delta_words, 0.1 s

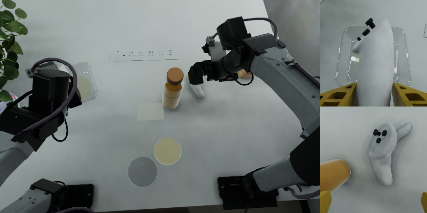R 174 590 322, -25 95 21, 95 20 24, 93. L -284 557 251, -27 70 67, 92 -1 38, 34. Camera 719, 2 94 34, 100 -3 0

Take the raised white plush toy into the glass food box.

R right 2 down 10 tipnear 1 tipright 2 open 1 L down 15 near 5 tipnear 3 cw 1 tipleft 1 close 34
